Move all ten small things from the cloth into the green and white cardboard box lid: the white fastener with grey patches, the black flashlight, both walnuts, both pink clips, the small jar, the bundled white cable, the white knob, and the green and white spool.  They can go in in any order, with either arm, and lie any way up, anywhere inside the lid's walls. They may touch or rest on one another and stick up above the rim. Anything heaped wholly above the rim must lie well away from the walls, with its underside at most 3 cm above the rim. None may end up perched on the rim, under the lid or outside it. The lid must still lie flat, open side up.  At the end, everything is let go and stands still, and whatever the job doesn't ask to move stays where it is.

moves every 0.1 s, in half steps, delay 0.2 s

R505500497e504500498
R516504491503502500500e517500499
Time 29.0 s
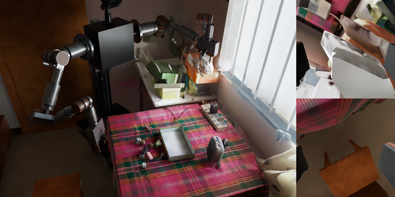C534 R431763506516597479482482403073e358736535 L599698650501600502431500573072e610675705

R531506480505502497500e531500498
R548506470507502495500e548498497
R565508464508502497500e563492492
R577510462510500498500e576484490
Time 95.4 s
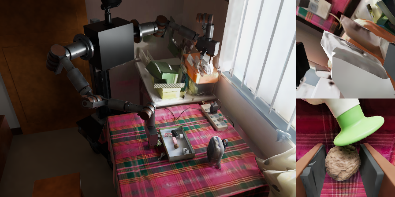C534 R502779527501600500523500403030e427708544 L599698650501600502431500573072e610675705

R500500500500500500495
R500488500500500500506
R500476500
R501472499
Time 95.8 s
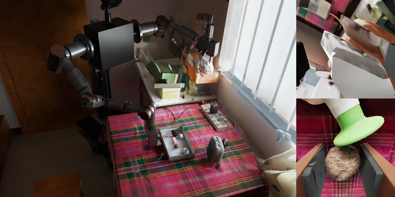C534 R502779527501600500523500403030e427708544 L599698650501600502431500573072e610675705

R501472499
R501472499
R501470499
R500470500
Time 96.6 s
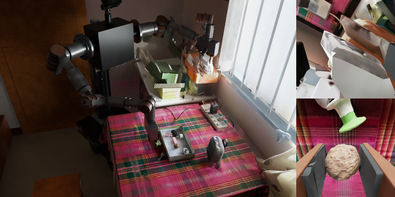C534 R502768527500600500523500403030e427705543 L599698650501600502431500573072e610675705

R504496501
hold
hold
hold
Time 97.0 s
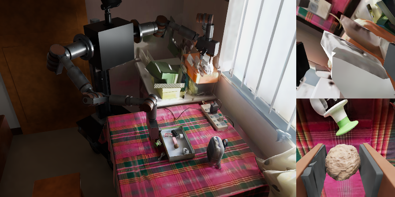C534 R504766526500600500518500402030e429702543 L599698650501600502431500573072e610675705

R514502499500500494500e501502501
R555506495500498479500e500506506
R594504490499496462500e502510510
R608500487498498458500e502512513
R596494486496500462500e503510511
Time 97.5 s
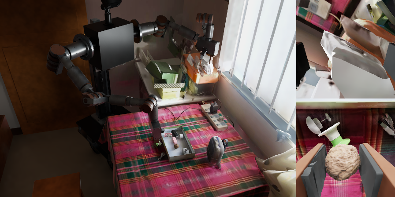C534 R513766525512599499519496402030e429703544 L599698650501600502431500573072e610675705

R560492492499500475500e499508507
R521498497501500490500e499506501
hold
hold
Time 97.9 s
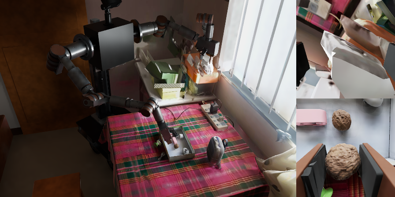C534 R529765522534594497518490402030e430704546 L599698650501600502431500573072e610675705

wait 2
R507510498
R514520496
R513514498
R507514498
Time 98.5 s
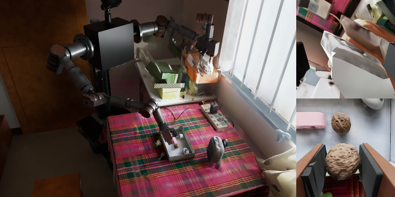C534 R530767522535594498518491402030e431704546 L599698650501600502431500573072e610675705

R501524499
R499528499
R499526499
R499516499
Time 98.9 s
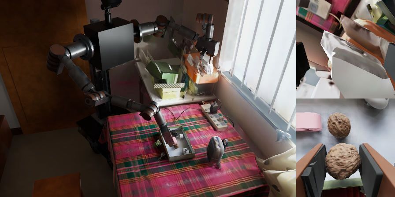C534 R532771521535593498518491402030e432703547 L599698650501600502431500573072e610675705

R500508500
R501504499500500500514
R500502500500500500509
hold
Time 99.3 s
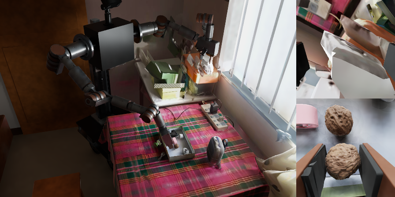C534 R532774521535594498518491402034e433703548 L599698650501600502431500573072e610675705

hold
hold
hold
hold
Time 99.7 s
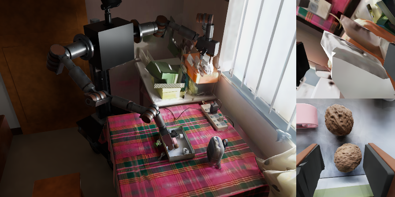C534 R532774521535594498518491402040e433703548 L599698650501600502431500573072e610675705

R500488500
R500476503
R500472503
R500472500
R500472500
R501480501
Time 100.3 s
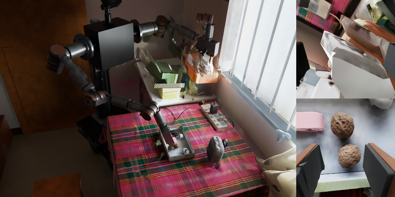C534 R532770522535594498518491402040e432703548 L599698650501600502431500573072e610675705

R492484506500484500510
R482484508500468500510
R489492501500482500500
R496498499
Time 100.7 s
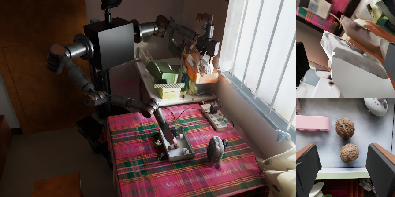C534 R531765523536593501527491404047e432703546 L599698650501600502431500573072e610675705

hold
hold
hold
hold
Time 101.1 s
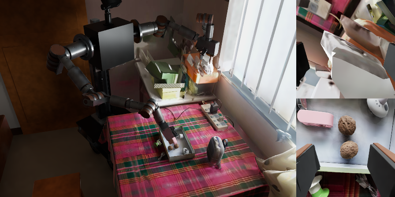C534 R530764523535593502531491405049e431703545 L599698650501600502431500573072e610675705

R492504503496494504500e503496503
R471512512491476519500e513484506
R447512520489460533500e525466511
R437504522489454536500e528460511
R439498515491458535500e522466512
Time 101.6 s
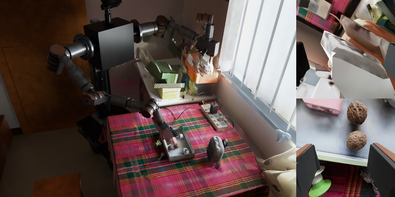C534 R524767525525597503544491410049e432701546 L599698650501600502431500573072e610675705

R458494508494472524500e518474510
R488494505498488509500e507490504
hold
hold
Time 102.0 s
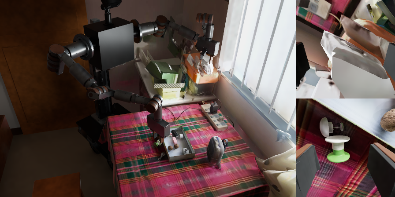C534 R514767528504600501566498425049e436695548 L599698650501600502431500573072e610675705

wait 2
R492508500
R485518502
R485518502
R493520499
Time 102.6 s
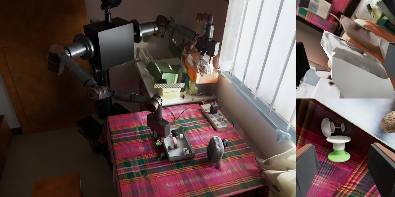C534 R513767528504600500567498426049e436696548 L599698650501600502431500573072e610675705

R499526499
R499528501
R500530500
R500530500
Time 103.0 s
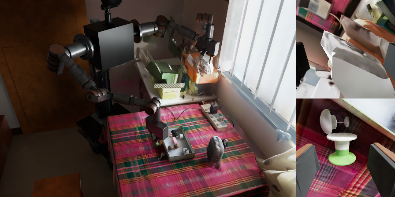C534 R512772528504600501567498425049e434699547 L599698650501600502431500573072e610675705

R500522503
R500512503
R500508500
R500504500501502499495
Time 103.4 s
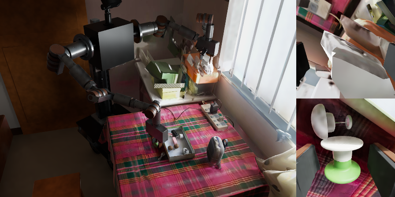C534 R512777528503600500567498425049e435699549 L599698650501600502431500573072e610675705

R500500500501502499495
R500500500500500500492
R500500500500500500492
R500500500500500500492
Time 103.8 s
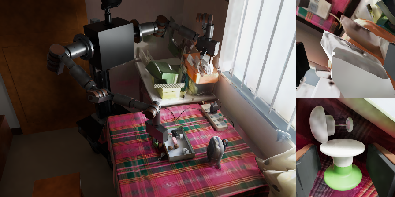C534 R512778528504600501567498425044e435700549 L599698650501600502431500573072e610675705

R500500500500500500492
R500500500500500500492
R500500500500500500492
R500500500500500500495
